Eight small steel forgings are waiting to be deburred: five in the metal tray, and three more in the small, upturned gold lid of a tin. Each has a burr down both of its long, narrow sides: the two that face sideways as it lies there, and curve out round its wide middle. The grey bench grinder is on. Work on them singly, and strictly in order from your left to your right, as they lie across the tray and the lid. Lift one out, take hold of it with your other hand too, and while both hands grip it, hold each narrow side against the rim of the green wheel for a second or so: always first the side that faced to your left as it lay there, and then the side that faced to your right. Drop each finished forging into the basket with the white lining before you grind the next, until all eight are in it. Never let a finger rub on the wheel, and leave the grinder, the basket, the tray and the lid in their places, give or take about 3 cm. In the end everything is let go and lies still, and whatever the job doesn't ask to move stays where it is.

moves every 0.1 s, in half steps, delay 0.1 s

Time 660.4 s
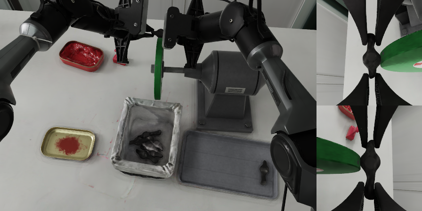C557 R511631388451568554507441580011 L497630388568563538493557418006

R500456504494502499490 L500456504494502501495
R498438480492502499490 L498440480490502499495
R496432460488502499490 L496432460488502499495
R494442438486502497490 L494442440486502499495
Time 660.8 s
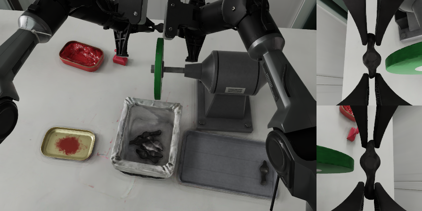C557 R511626387451572550508446584011 L497625387568565534493552415006

R492442426488502497490 L493442428488502497495
R493452432492502499490 L493452434492502499495
R493470428490502499490 L495470430490500499495
R494486424488502497490 L494484424488500497495
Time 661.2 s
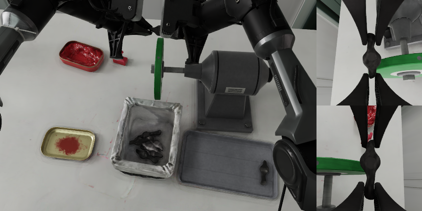C557 R510619375452576544508454588011 L496618376569567528492545411006

R493490434490502499490 L495490436490500497495
R495500436492502499490 L497498436492500497495
R495508432492502499490 L497508432490500497495
R496508440494502499490 L498508442494500497495
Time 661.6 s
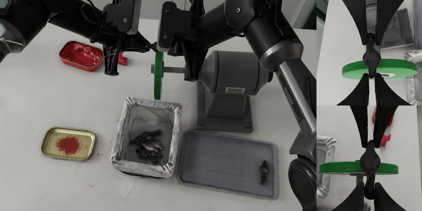C557 R509619362453580537508462592011 L495618363569569521492536407006

R494518446494502499490 L498518446494500497495
R495528448494502499490 L499528448494500497495
R496528456496502498490 L498526456496500496495
R496538462494502499490 L498536462496500496495
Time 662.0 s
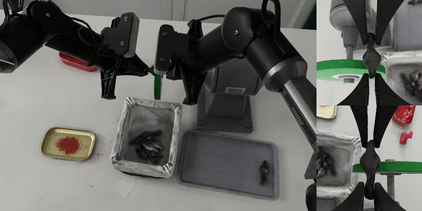C557 R509625350455584530508470595011 L494624351570570515492528404006

R497546466494502501490 L499546466494500497495
R497542474496502500490 L499542474496500496495
R496548484496500500490 L498544484496500496495
R497546494496500500490 L499542494498498496495
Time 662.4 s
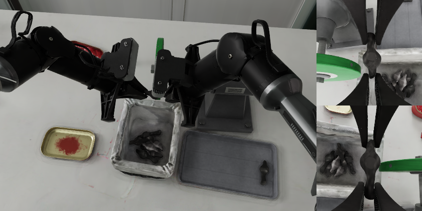C557 R508634342456586524508478597011 L494633344570571509492521402006

R498540500 L500538500498498496495
R499538510498500500490 L501534508498498496495
R500536518498502500490 L502532516
R500532520 L500528520498498498495
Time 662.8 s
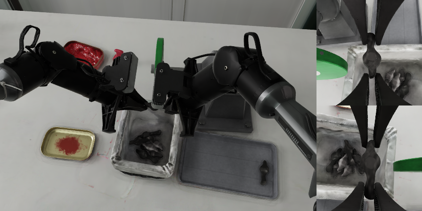C557 R508640340456588520508481598011 L493640341571570506492517402006

R500526520500502502490 L500522518
R500520518 L500516518
R500516520500502502490 L500512520500500498495
R500514524 L500510522
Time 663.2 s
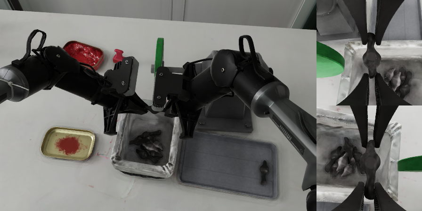C557 R508645341456588518508484598011 L494645342571570505492514401006

R501512526500502500490 L502510524
R499510528 L503506526502500498495
R499502526 L502500524
R500498522 L502494520
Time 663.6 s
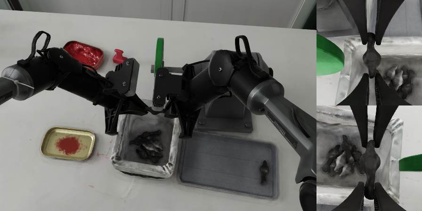C557 R508648342457589516508486599011 L494648343571571504492513401006

R500494520 L502492518
R500494520 L502490516
R500494520 L502490516
R500492518 L502490516
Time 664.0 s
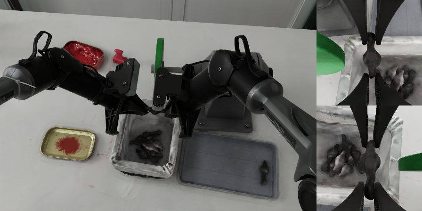C557 R508648343457589516508486599011 L494648344571571503492513401006

R499494514 L501490512
R499496510 L501492508
R499498506 L502496504
hold
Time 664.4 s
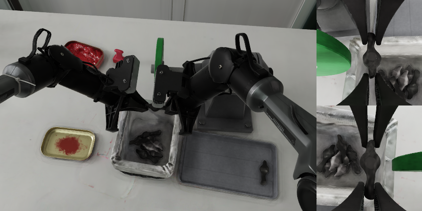C557 R508648344456588518508484598011 L494647346571570505492514401006

hold
hold
hold
hold
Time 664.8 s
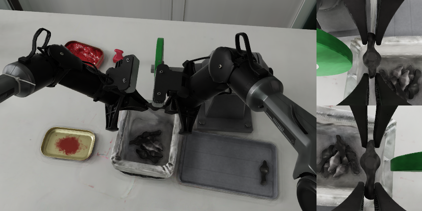C557 R508647345456588518508484598011 L494647346571570505492515401006

hold
hold
hold
hold
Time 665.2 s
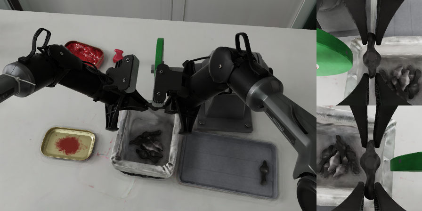C557 R508647345456588518508484598011 L494647346571570505492515401006

hold
hold
hold
hold
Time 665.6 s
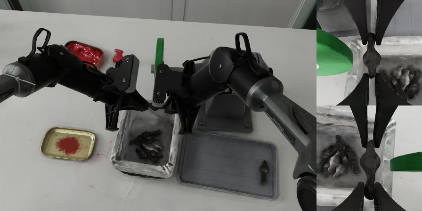C557 R508647345456588518508484598011 L494647346571570505492515401006

hold
hold
hold
hold
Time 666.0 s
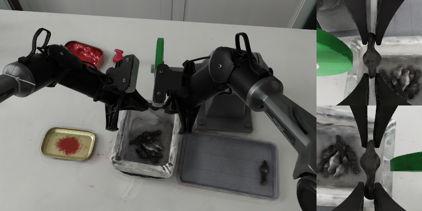C557 R508647345456588518508484598011 L494647346571570505492515401006

hold
hold
hold
hold
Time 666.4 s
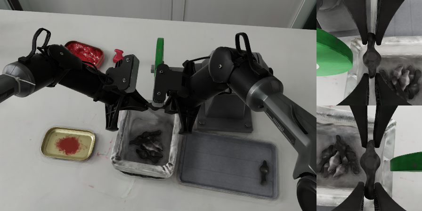C557 R508647345456588518508484598011 L494647346571570505492515401006

hold
hold
hold
hold
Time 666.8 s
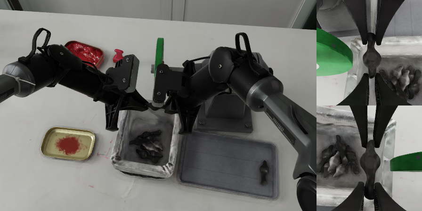C557 R508647345456588518508484598011 L494647346571570505493515401006

hold
hold
hold
hold
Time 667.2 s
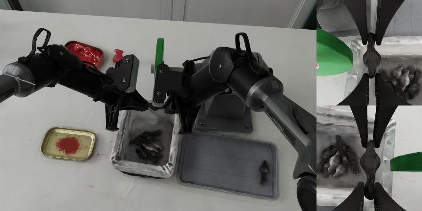C557 R508647345456588518508484598011 L494647346571570505493515401006

R501498508 L501498508
R503496514 L501494514
R504494516 L502494516
R503494514 L503494514
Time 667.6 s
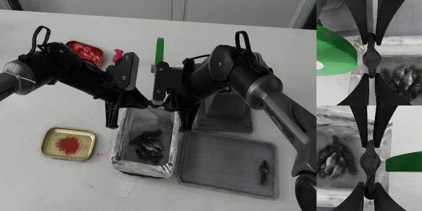C557 R508647346456588519509483598011 L494647348571570505493515401006

R503496512 L503496510
R503498508 L503498506
R503500506 L502500504
R502498504 L502498504
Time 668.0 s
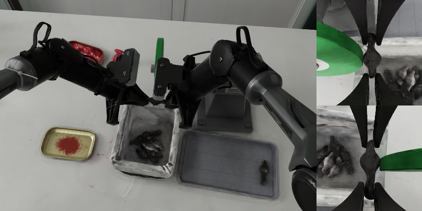C557 R508647348456588518509484598011 L494647349571570504493514401006

R502498504 L500498504
R502498504 L501496506
R503498506 L501496506
R503498506 L501496506
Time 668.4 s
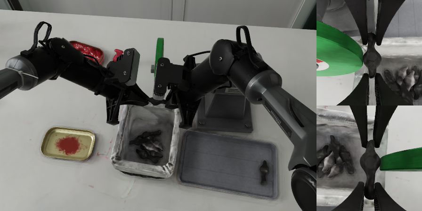C557 R508647348456588517509485598011 L494647349571570504492513401006

R503498506 L501496506
R503496506 L500496504
R503496506 L500496504
R503498506 L502496504
R501498506 L500496504
R503498506 L500498504
R501498506 L500498504
R501498506 L500498504
